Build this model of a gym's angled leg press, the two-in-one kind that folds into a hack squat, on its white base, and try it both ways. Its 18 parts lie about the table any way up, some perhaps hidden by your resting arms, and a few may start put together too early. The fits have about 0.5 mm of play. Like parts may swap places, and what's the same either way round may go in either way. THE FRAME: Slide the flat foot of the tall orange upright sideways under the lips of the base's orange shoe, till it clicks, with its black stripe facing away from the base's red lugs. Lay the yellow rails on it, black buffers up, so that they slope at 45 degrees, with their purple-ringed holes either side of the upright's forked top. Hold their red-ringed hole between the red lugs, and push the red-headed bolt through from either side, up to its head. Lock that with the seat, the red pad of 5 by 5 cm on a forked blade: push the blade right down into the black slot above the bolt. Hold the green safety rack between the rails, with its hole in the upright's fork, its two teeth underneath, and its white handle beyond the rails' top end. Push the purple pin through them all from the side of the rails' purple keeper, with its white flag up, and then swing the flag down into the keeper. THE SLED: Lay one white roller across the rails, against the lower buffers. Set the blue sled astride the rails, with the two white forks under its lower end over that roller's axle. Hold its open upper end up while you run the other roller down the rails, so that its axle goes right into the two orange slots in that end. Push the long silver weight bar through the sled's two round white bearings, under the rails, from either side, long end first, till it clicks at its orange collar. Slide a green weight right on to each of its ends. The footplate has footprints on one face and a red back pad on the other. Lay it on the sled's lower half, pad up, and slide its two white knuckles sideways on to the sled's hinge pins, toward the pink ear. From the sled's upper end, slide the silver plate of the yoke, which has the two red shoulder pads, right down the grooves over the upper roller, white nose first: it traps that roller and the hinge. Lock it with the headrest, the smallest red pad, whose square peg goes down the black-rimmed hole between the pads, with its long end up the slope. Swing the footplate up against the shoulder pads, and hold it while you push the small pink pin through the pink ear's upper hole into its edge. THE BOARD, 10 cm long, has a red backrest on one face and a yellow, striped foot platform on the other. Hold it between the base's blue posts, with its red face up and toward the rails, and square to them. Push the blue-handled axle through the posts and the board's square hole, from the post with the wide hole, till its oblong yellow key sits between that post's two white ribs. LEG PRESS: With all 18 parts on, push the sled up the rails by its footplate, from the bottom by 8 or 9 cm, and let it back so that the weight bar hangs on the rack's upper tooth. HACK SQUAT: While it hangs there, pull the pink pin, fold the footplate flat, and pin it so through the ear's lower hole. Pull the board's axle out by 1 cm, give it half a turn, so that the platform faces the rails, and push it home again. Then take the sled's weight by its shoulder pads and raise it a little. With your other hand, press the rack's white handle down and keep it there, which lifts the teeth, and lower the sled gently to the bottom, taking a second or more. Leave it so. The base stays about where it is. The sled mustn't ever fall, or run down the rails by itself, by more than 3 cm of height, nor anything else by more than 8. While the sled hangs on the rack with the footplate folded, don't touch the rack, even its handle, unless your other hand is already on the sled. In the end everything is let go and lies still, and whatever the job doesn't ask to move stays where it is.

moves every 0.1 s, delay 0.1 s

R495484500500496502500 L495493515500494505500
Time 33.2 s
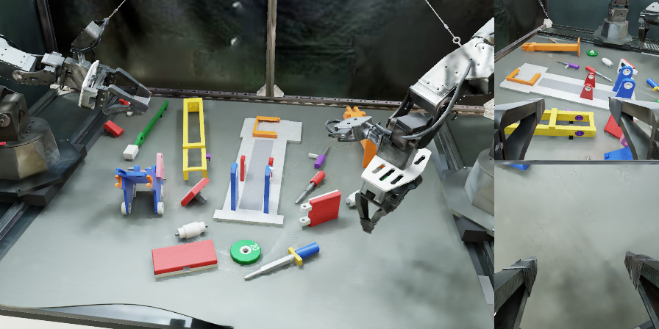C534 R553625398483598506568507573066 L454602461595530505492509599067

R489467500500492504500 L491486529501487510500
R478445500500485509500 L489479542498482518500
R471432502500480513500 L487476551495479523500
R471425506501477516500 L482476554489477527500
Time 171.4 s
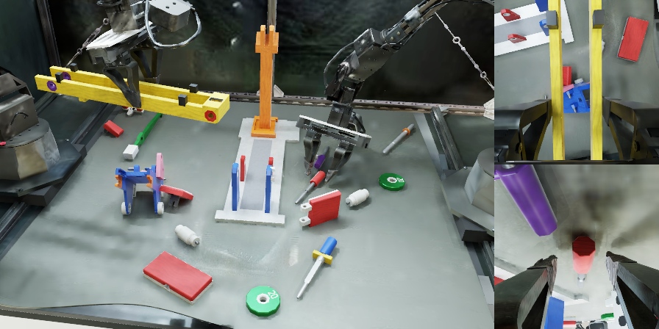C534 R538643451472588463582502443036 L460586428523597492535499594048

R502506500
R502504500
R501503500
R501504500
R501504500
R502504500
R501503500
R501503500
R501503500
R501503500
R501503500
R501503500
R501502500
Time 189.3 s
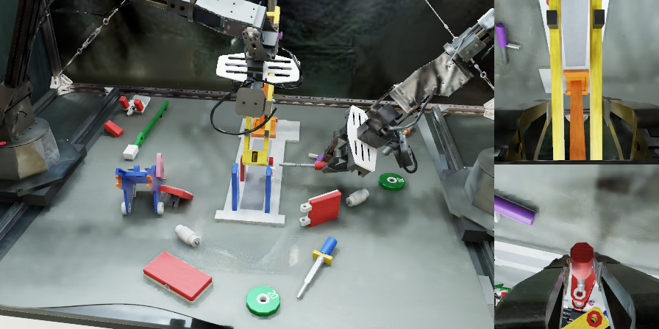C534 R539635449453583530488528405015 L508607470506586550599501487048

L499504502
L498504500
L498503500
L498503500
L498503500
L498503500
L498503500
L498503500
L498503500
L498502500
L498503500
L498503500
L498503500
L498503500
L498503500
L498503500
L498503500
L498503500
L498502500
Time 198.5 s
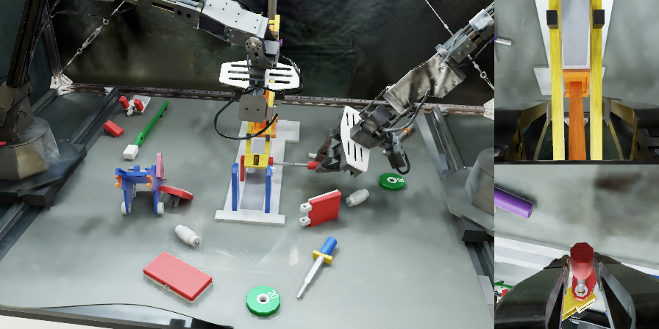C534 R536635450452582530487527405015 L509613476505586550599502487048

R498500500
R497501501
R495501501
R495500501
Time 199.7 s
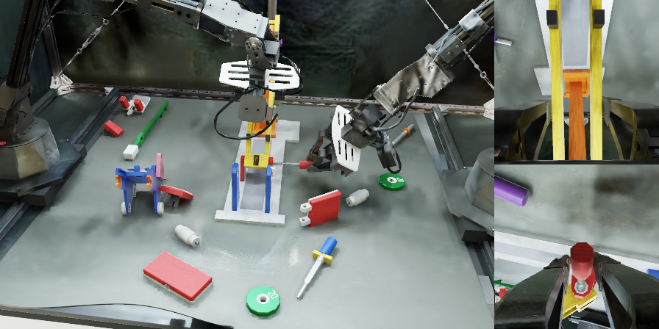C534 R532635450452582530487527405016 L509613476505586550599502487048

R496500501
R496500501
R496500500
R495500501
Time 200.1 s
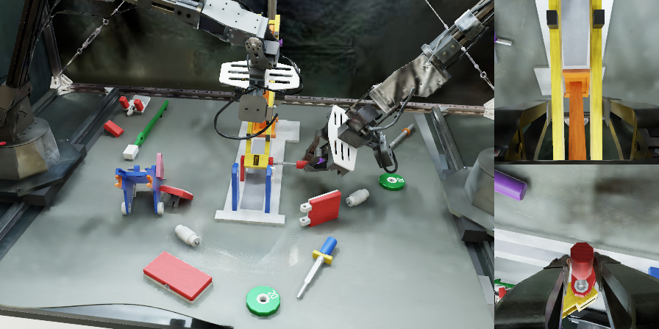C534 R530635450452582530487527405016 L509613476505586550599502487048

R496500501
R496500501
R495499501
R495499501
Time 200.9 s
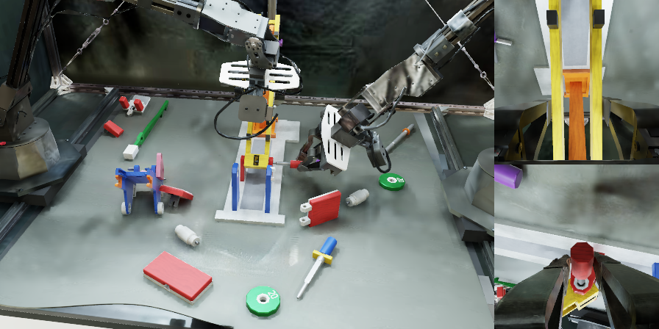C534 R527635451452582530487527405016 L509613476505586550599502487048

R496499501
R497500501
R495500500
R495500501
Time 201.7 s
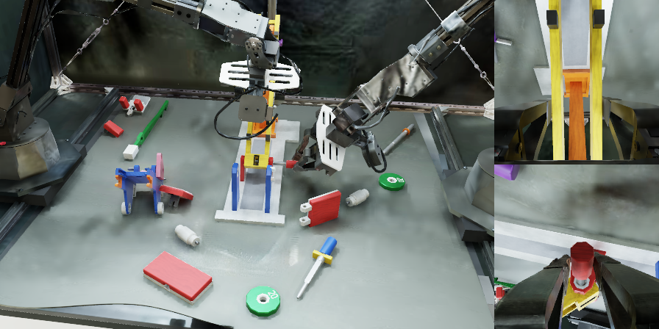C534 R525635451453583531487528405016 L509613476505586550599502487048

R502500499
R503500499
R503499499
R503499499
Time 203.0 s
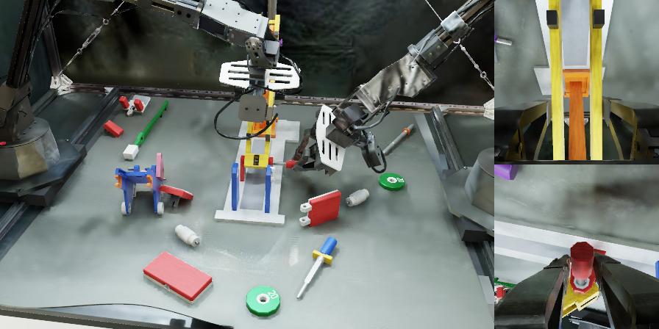C534 R525635451453583531486527405016 L509613476505586550599502487048

R495499500
R496499500
R496499500
R496499500
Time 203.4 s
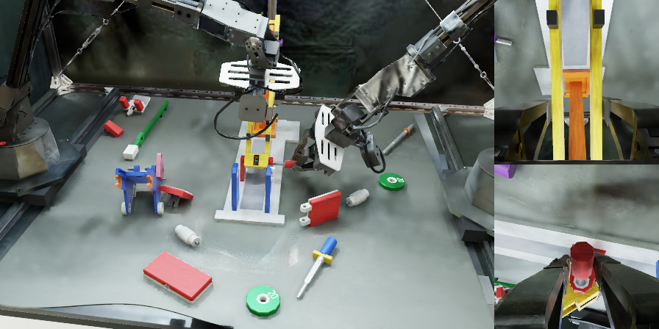C534 R525635451453583530486527405016 L509613476505586550599502487048

R497499500
R496499500
R496499500
R496499500
R496499500
R497500500
R496499500
R496499500
R497500500
R496500500
R496499500
R497500500
R497500500
R497500500
R496499500
R496499500
R497499500
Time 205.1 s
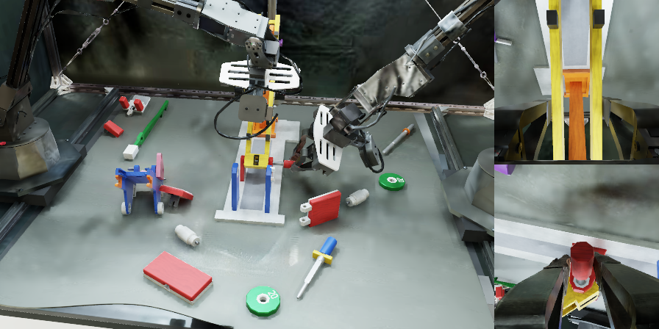C534 R524635451453583531487527405016 L509613476505586550599502487048

R498500499
R497500500
R497499500
R498500500
R498499500
R497499500
R497499500
R496499499
R494499500
R493499500500500499500
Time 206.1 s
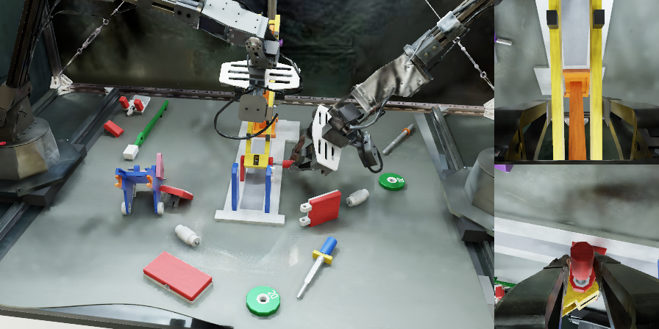C534 R523635451453583530487527405016 L509613476505586550599502487048

R492499500
R491499500
R500500500
R500500500500500500500
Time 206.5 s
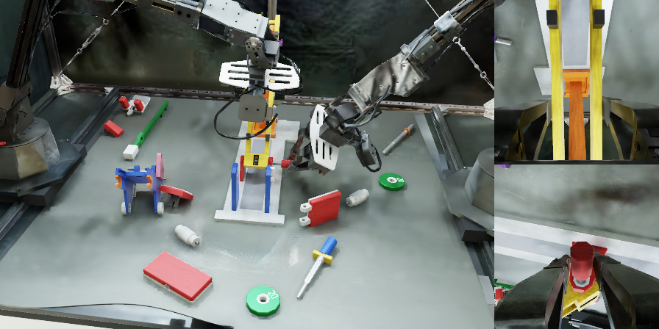C534 R523635451454583531486528405016 L509613476505586550599502487048

R501501499
hold
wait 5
R499500500
hold
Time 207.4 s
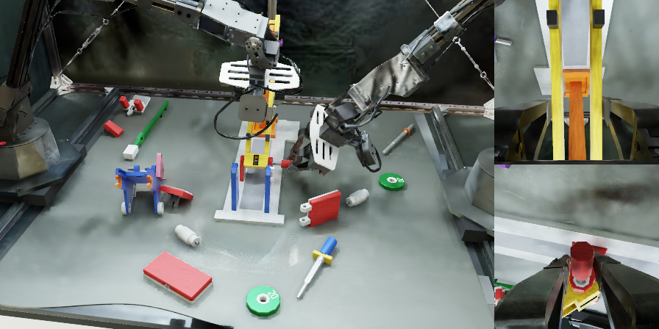C534 R523635451454583531486528405016 L509613476505586550599502487048

hold
hold
hold
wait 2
R498500500
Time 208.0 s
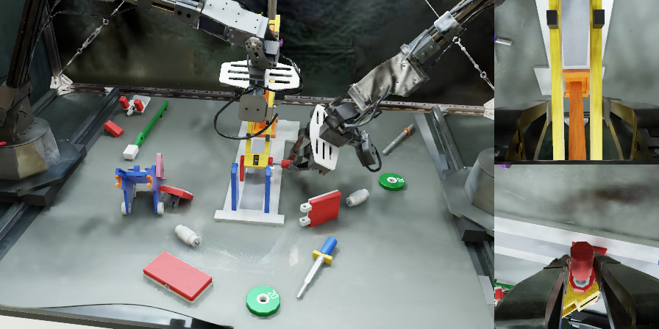C534 R523635451454584531486528405016 L509613476505586550599502487048

hold
hold
R499499500
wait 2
L500499499
L500498498
L500498498
L499500498
L499500498
L500499498
L500499498
L499500498
L499500498
R500500500 L500499498
L500499498
L499499498
L499500498
L500499498
R501500500 L500499498
L499500498
L499500498
L500499498
L500499498
L499500498
L500499498
L500499498
L499500498
L499500498
L500499498
L500499498
L499500498
L499500499
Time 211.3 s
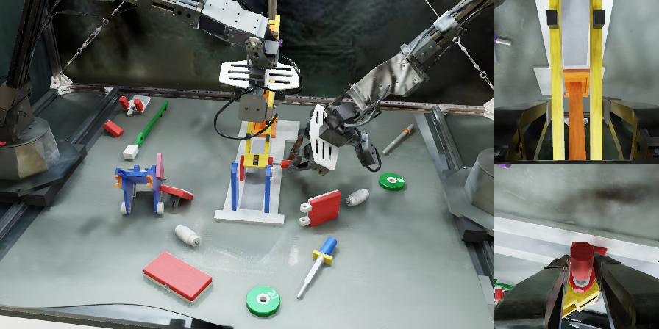C534 R523635451454584531487528405016 L509613476505586550599502487048

L500501500
hold
L500501501
R500500500
hold
L500502501
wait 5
L500501501
L500500501
L500499501
L500498501
hold
hold
hold
hold
L500500500
L500500499
L500501498
L499501498
R499500500 L499501498
L499501498
L499502498
L499502498
L499502498
L499501498
L499502498
L499502498
L499501499
L499500499
hold
hold
hold
hold
R497500501
R495499501
R495500501500501499500
R494499502
R494499501
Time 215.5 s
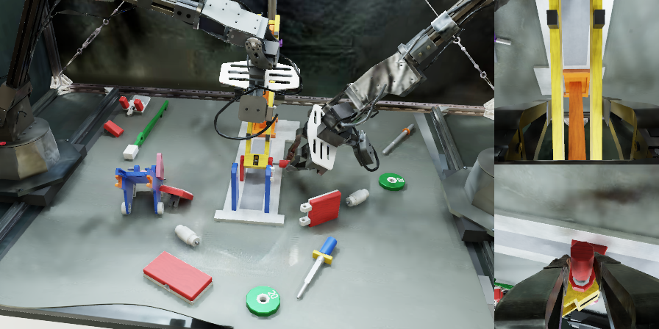C534 R521635452455584531487528405016 L509613476505586550599502488048

R494499501
R494499501
R494499501
R495499502
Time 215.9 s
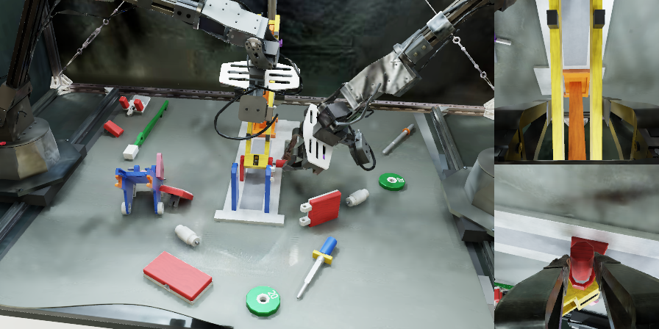C534 R520635452455584531487528405016 L509613476505586550599502488048

R496499501
R495499501
R494499501
R494500502
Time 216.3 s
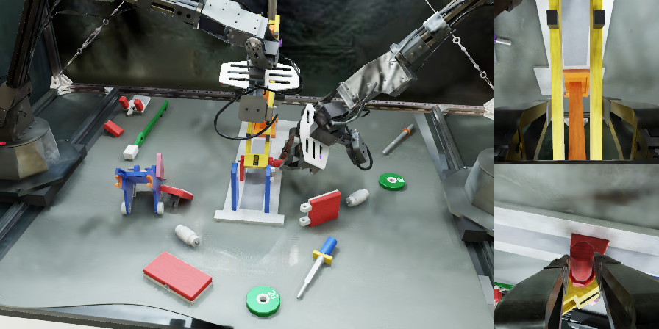C534 R518635452456584531487528405016 L509613476505586550599502488048

R494499502
R500500500
R500500500
R501500500
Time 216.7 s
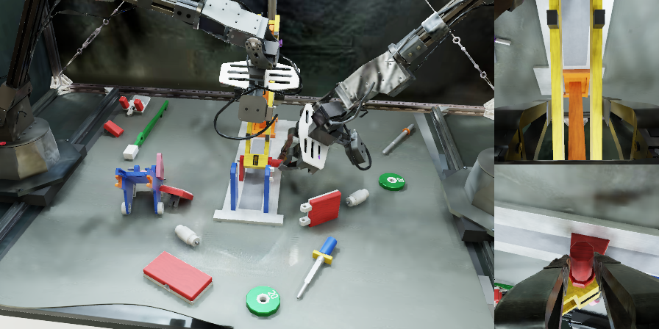C534 R518635452456584531486528405016 L509613476504586550599502488048

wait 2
R499500500
R497500500
R495500500
R494500501
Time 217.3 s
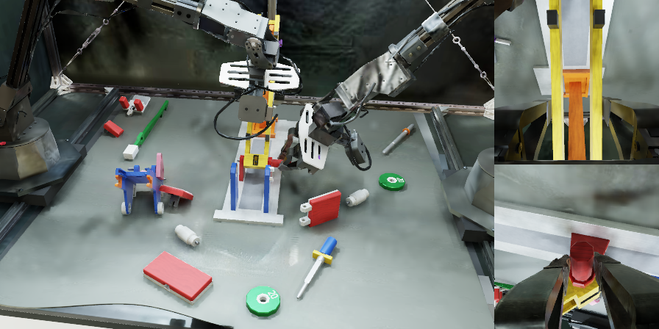C534 R518635452456584531486528405016 L509613476504586550599502488048

R492499501
R500500500
R500500500
R501500500
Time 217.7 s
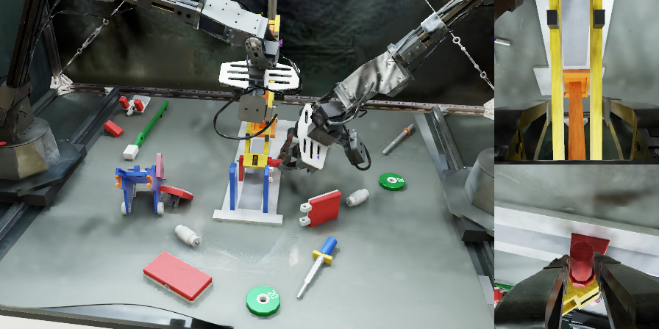C534 R518635452456584531486528405016 L509613476504586550599502487048

R501499499
R503499499
R503498499
R503498499
R503499499500500499528
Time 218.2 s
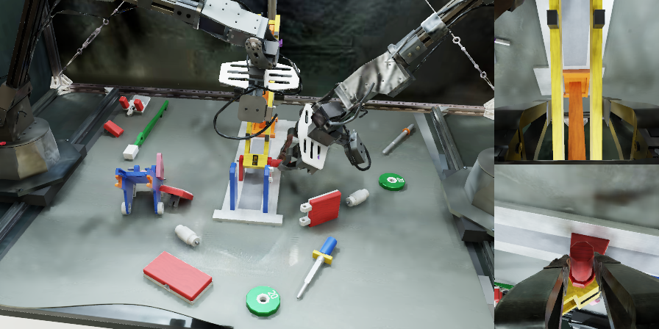C534 R518635452456584531486528405016 L509613476504586550599502487048

R503498500500500499528
R503498501500501500518
R502498502
R502498502
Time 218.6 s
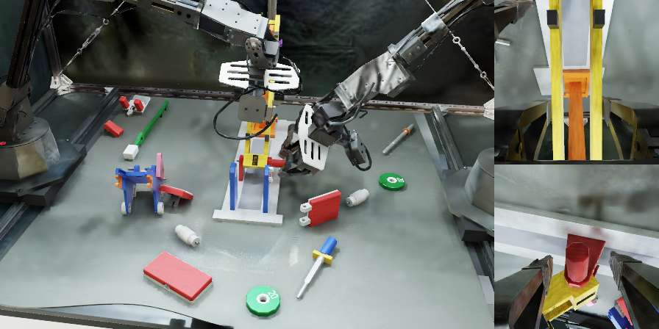C534 R518635451456584531487528405042 L509613476504586550599502487048

R502498502
R503498502
R503498502
R503498502
R502498502
R503498502
R502498502
R502498502
R502498502
R502498502
R502498502
R503499502
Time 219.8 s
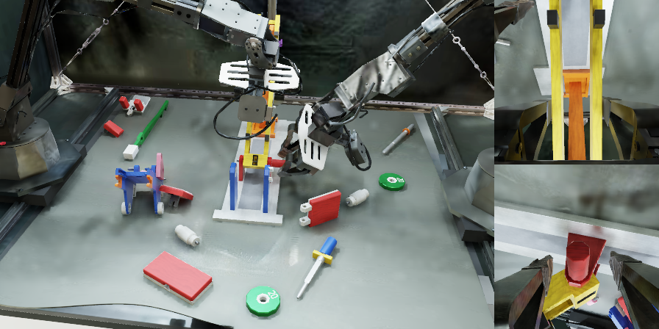C534 R518635451456584531487528405042 L509613476504586550599502487048

R503499501
R502500501
R502501501
R502501501
R502501501
R502501501
R502501501
R502501501
R502501501
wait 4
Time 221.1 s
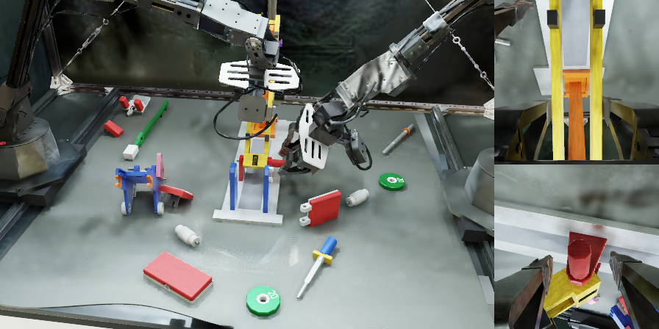C534 R518635451456584531486528405042 L509613476504586550599502487048

hold
R502497499
R504493498
R504492497
R504493496
R504493495
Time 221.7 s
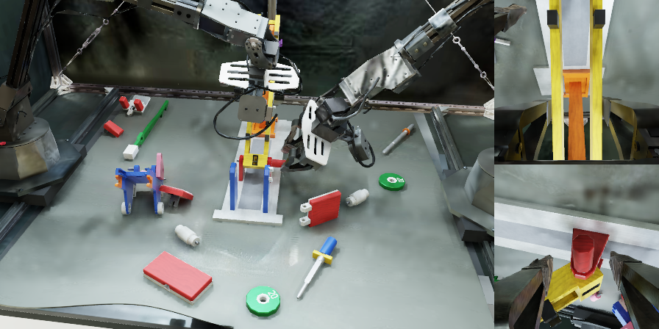C534 R519632452456584531485528405042 L509613476504586550599502487048

R503493495
R503494495
R503495495
R502497495
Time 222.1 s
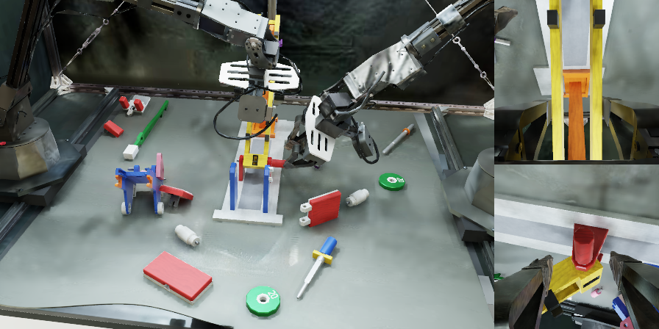C534 R521630451456584532485528405042 L509613476504586550599502487048

R502497496
R502497496
R502496495
R502497495
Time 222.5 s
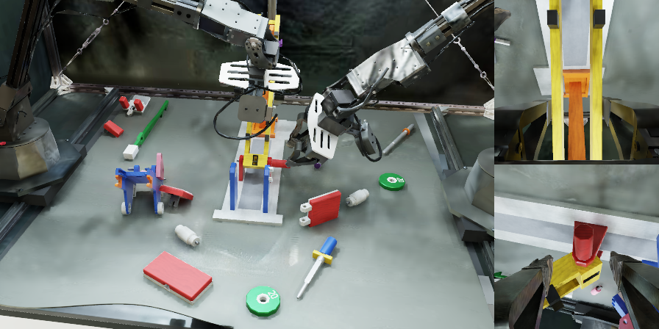C534 R522628450456584532485528405042 L509613476504586550599502487048

R502496495
R502497495
R502496495
R502496495
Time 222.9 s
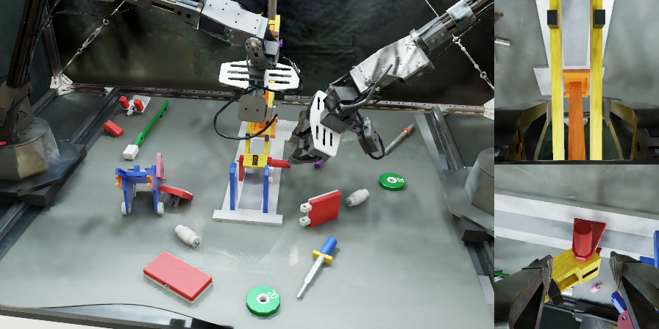C534 R523627450456584532485528405042 L509613476504586550599502487048

R502497496
R501497496
R501499496 L500501501500500500520
R500500496 L500501501500500500520
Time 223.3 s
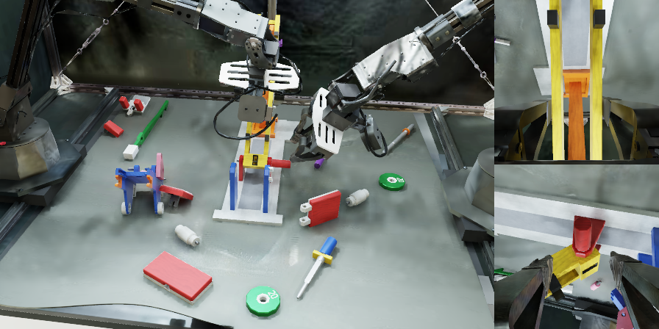C534 R523625449456584532485528405042 L509613476505586550599502488048

R500501497 L500500500500501500516
R500501497
R499501497 L498500501
R499501497 L497501501
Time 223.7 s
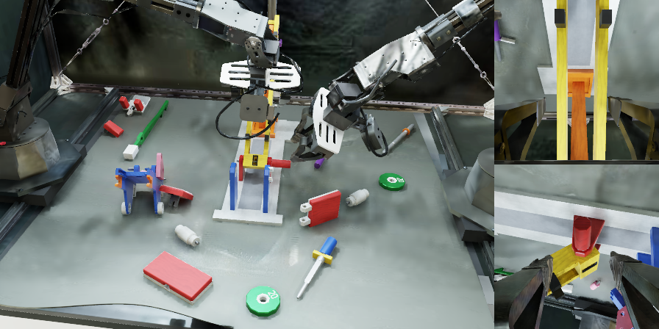C534 R524625449456584532485528405042 L510613476507587550599499488066

R499501497 L497501501
R499501497 L497501501
R499501497 L497501501
R499501498 L497501501
L498501500
L498502500
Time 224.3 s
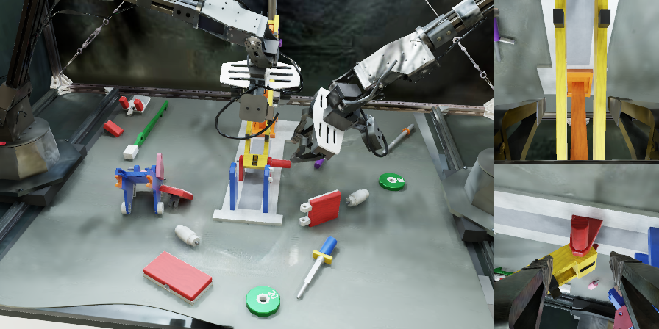C534 R523625449456584531486528405042 L510613476506586550599500488066

L499502500
L498502501
L498502500
hold
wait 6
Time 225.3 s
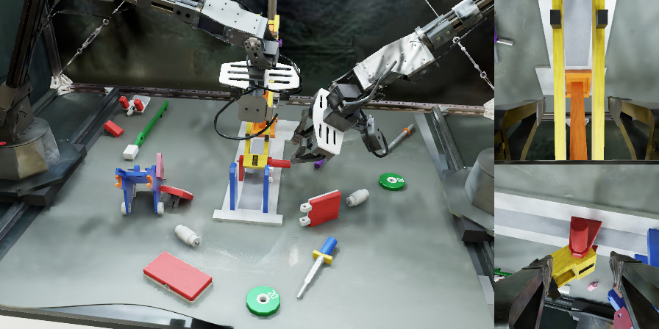C534 R524625448456584531486528405042 L509613476506586550599501487066

L500495497
L500490494
L500484492
L502479489
L502476486
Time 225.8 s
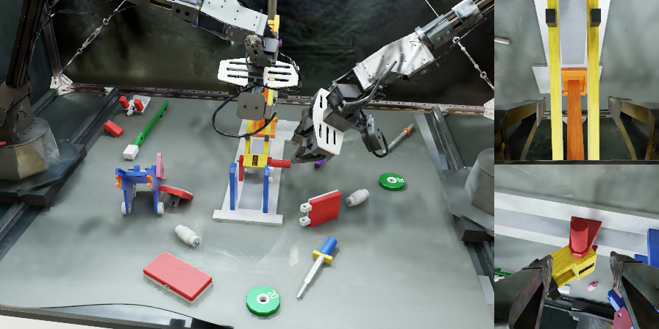C534 R524625448456584531486528405042 L508611476504586551599503488066

L502474484
L502480488
L503489493
L503494497
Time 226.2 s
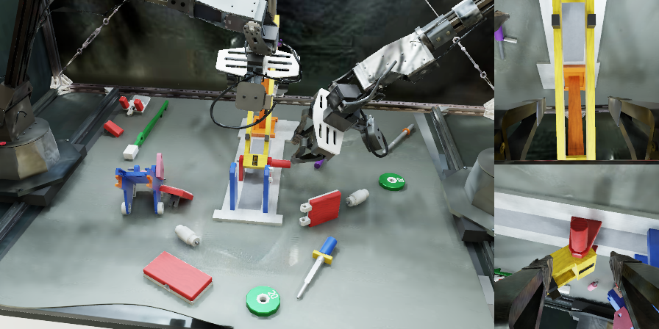C534 R524625448456584531486528405042 L508604472504586551599503488066

L503495499
L503495499
L503495499
L503495499
L503495499
L503495499
L502497499
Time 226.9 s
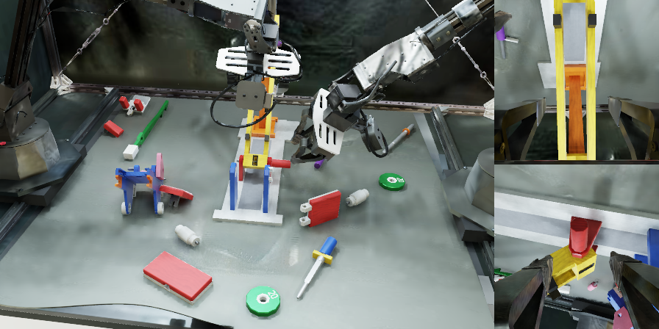C534 R524625448456584531486528405042 L508604471504586550599502487066

L501498499
hold
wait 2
R503485498497507502500
R505470496494513504500
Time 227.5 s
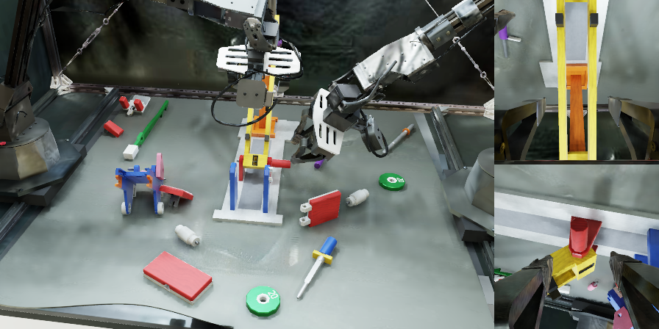C534 R524625448456584531485527405042 L508603471505586550599501487066

R507461493487527508500
R509461490480537511500
R510465488475544512500
R510469486473546512500
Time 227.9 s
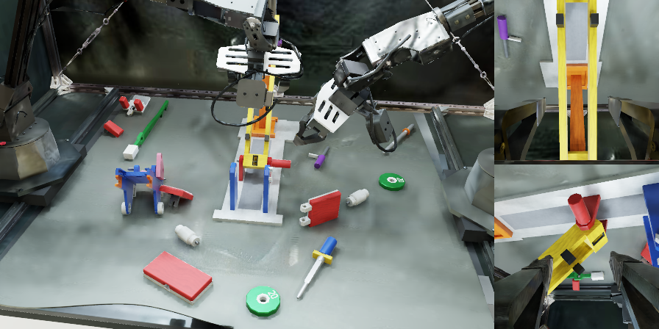C534 R526613446459586531451508413042 L508603471505586550599501487066

R510473484472547512500
R510476482472548511500
R511478481472548510500
R511478479472548510500
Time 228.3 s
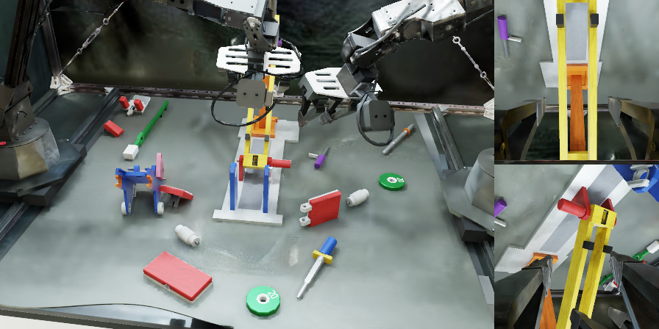C534 R530604440464590525412475461042 L508603471505586550599501487066

R511478478472549508500
R511479476472549507500
R512480475472550506500
R512480474473550505500
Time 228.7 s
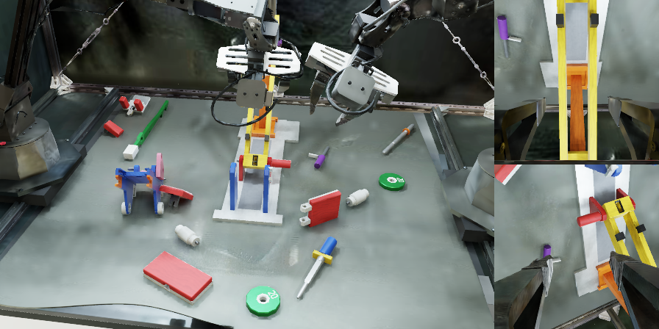C534 R534597433468593517412464530042 L508603471505586550599501487066

R512480473473550503500
R512479473474549502500
R512480474476545500500
R510481476479541499500
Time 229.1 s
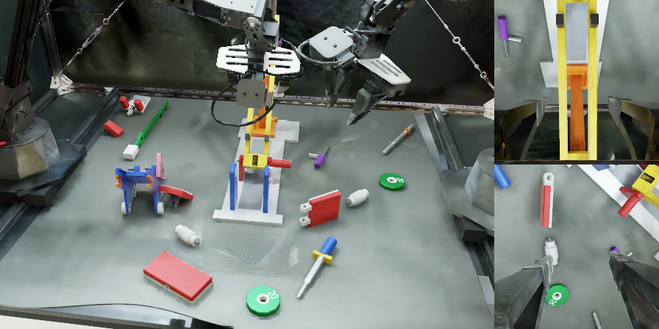C534 R539591424472596506452480585042 L508603471505586550599501487066

R508484481483532499500
R506486485487525499500
R502491491492514500500 L497497484500493498463
R499495495497506501500 L492493468499486497463
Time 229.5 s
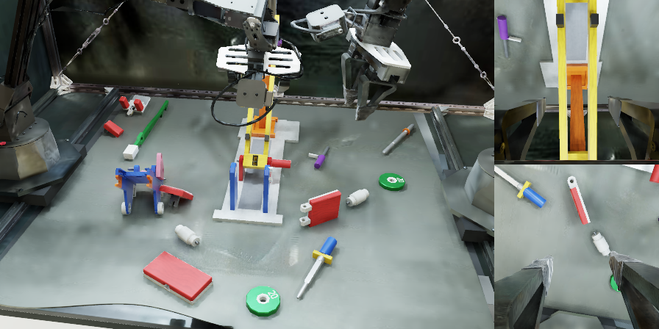C534 R542586418475597499488498599042 L508603471505586550599501489059

R498497497 L485503446501476494477
R498497498 L478518435504467493495
R498497499 L470530432508462491500
R498497500 L466533435511461490500
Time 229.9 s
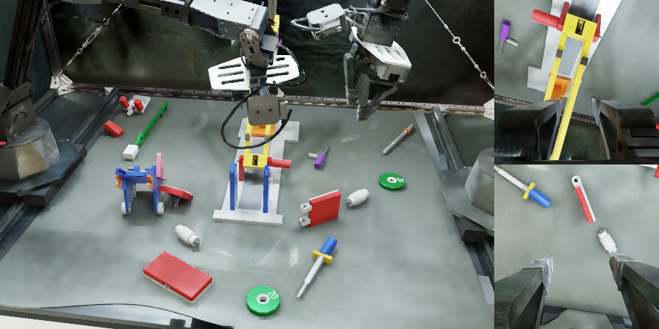C534 R543586417475597498490499600042 L502603453497585552597489523030

R498497500 L461534440515462487500
R498497500 L458533444518462485500
R498497500 L453534451521464483500
R498497500 L449535457524466482500
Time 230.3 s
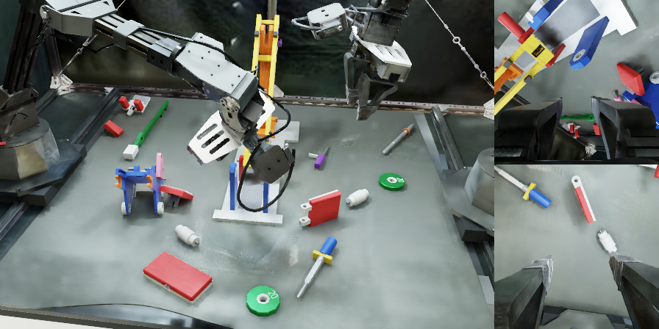C534 R543586417475597498490499600042 L488613431485577562568463563030

R498498500 L451535473523471482500
R498498500 L453536485523476482500
R498498500 L467531504515486489500
R498498500 L480527517508494497500
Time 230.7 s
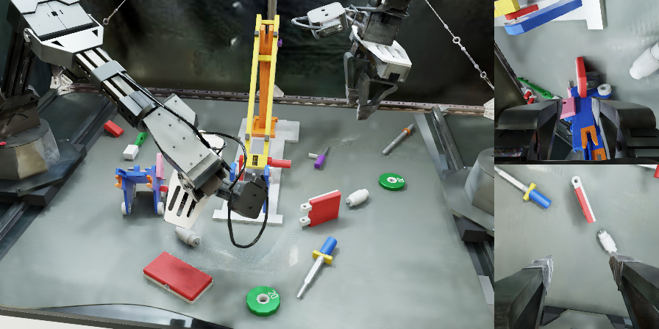C534 R543586417475597498490499600042 L472623420480565573531433568030

R498498500 L491517517504497500500
R498498500 L496508512502498500500
R498498500 L498504508
R499498500 L499502506
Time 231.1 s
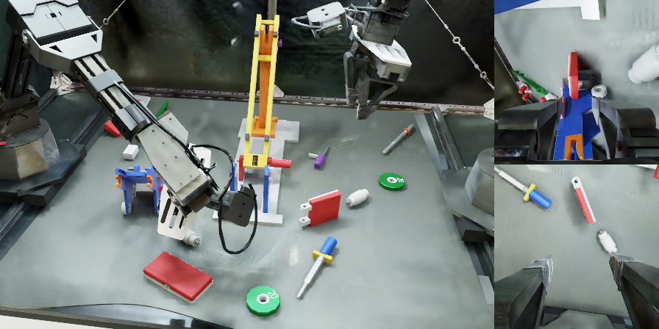C534 R542586417475597498491499600042 L468629423479563575529430566030

R499498500 L499501506
R499498500 L499501506
L499501506
L499501506
L499501506
L499501506
L499500506
L499500506
L500500504
